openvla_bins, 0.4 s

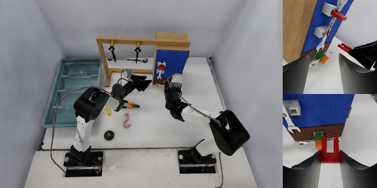R 185 -43 957, 19 -68 70, 98 14 -14, 34. L 33 -89 961, 76 -64 11, 49 44 -75, 56. Camera 942, 1 -53 -85

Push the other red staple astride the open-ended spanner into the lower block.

95 130 117 140 116 111 0 127 127 134 141 121 148 158
